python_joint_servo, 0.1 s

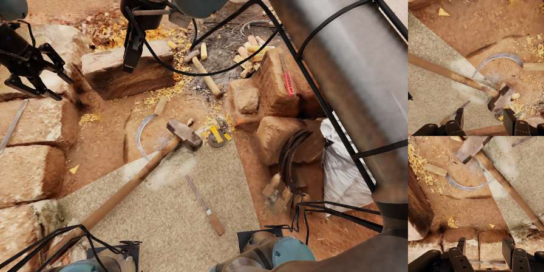R joints 104 -85 77 -89 -66 -73, 474 123 503, 0 42 -91, -100 2 0, 54. L joints 96 -84 86 -79 -115 118, 476 323 403, -16 -44 -89, 94 -33 -1, 56. Camera 87 4 844, 45 -11 -89, -10 -99 7
right.servo_j([1.824, -1.491, 1.347, -1.552, -1.149, -1.271])
right.gripper.move(0.054)
left.servo_j([1.683, -1.458, 1.497, -1.379, -2.003, 2.066])
left.gripper.move(0.056)

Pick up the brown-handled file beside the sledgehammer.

left.servo_j([1.588, -1.561, 1.552, -1.487, -2.050, 1.732])
left.gripper.move(0.057)
